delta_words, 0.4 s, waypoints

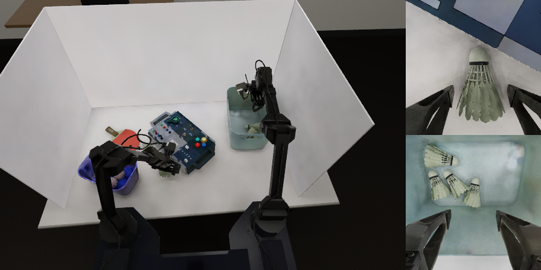R 265 841 742, 0 100 -1, -1 1 100, 63. L -184 1021 468, -5 97 24, 95 12 -30, 70. Camera 1054, 0 83 55, 100 0 0

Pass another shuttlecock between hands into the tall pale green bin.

R left 52 up 37 near 70 tipnear 7 cw 11 tipleft 9 close 11 L left 4 down 10 away 3 tipaway 0 open 1
